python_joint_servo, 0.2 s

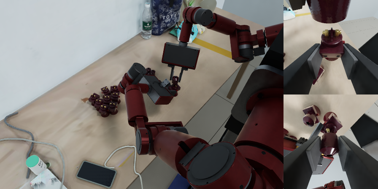R joints 150 -110 49 62 53 -99 -50, 373 -52 167, -16 44 -88, -94 -33 0, 28. L joints -125 -108 132 -49 -67 71 81, 377 -24 104, -32 -77 -55, -92 38 0, 33. Camera 77 584 895, 38 -50 -78, -79 -61 0
right.servo_j([2.610, -1.922, 0.850, 1.076, 0.926, -1.736, -0.867])
right.gripper.move(0.028)
left.servo_j([-2.185, -1.891, 2.298, -0.847, -1.171, 1.232, 1.417])
left.gripper.move(0.033)

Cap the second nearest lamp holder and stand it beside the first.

right.servo_j([2.592, -1.916, 0.850, 1.077, 0.925, -1.722, -0.889])
right.gripper.move(0.016)
left.gripper.move(0.020)
